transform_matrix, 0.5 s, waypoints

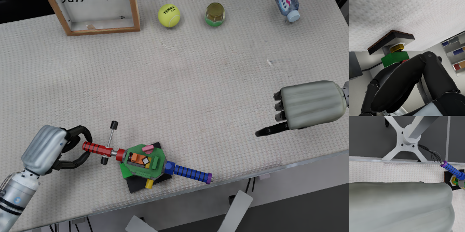R 274 -197 178, -27 24 -93, -4 96 26, 95, tips -23 72 131, -31 155 135, -29 87 77, -41 86 60, -60 81 54. L 347 221 90, -17 -88 -45, 84 -37 40, 21, tips 16 96 109, 41 114 137, 36 84 80, 49 85 63, 64 81 53. Camera 154 62 770, 31 -8 -95, -22 -98 0
right matrix: -0.961 -0.036 -0.272 0.274 -0.104 0.965 0.241 -0.197 0.254 0.261 -0.931 0.178; gripper: 0.095; thumb: -0.023 0.072 0.131; index: -0.031 0.155 0.135; middle: -0.029 0.087 0.077; ring: -0.041 0.086 0.060; little: -0.060 0.081 0.054
left matrix: 0.519 0.837 -0.172 0.347 0.308 -0.371 -0.876 0.221 -0.797 0.402 -0.451 0.090; gripper: 0.021; thumb: 0.016 0.096 0.109; index: 0.041 0.114 0.137; middle: 0.036 0.084 0.080; ring: 0.049 0.085 0.063; little: 0.064 0.081 0.053

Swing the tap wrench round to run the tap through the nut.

right matrix: -0.926 -0.020 -0.376 0.270 -0.116 0.965 0.234 -0.149 0.358 0.260 -0.897 0.155; gripper: 0.099; thumb: -0.023 0.073 0.130
left matrix: 0.517 0.838 -0.171 0.347 0.310 -0.370 -0.876 0.222 -0.798 0.400 -0.451 0.090; gripper: 0.038; thumb: 0.017 0.094 0.111; index: 0.041 0.116 0.138
